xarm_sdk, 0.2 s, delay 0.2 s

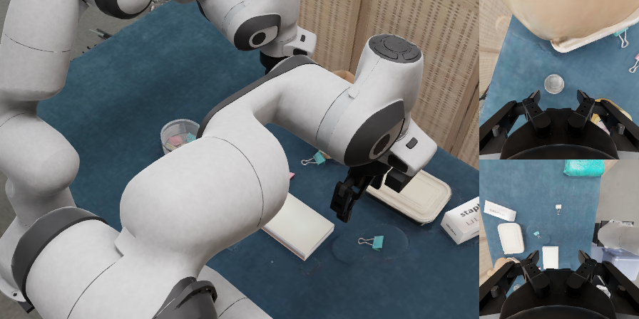R 330 -244 304, -2 -2 -100, -100 -3 2, 85. L 612 187 56, 1 1 -100, -86 -50 -1, 80. Camera -255 -526 1178, 45 43 -78, 69 -72 0
right.set_servo_cartesian([329.6, -243.5, 304.2, 179.1, -0.9, -88.1])
right.set_gripper_position(849)
left.set_servo_cartesian([612.2, 187.1, 55.5, -179.3, 0.5, -59.7])
left.set_gripper_position(797)

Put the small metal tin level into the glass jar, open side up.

left.set_servo_cartesian([625.9, 182.3, 37.7, -180.1, -0.2, -65.3])
left.set_gripper_position(791)
